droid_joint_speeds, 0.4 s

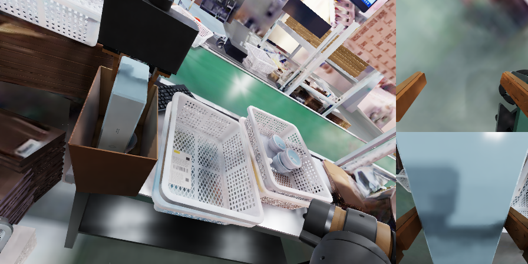R joints 92 108 71 67 26 80 23, 608 -238 282, 0 1 -100, -54 -84 0, 60. L joints -84 -90 106 -103 18 47 -21, 270 411 -401, 21 -1 -98, 0 -100 1, 72. Base. Head -49 55. Camera 330 -29 509, 33 -73 -60, -58 -66 48

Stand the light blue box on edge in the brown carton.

[-0.12, 0.05, 0.03, 0.25, 0.07, -0.34, -0.07, 0.37, 0.00, 0.00, 0.00, 0.00, 0.00, 0.00, 0.00, 0.00, 0.000, 0.000, 0.000, 0.00, 0.00]
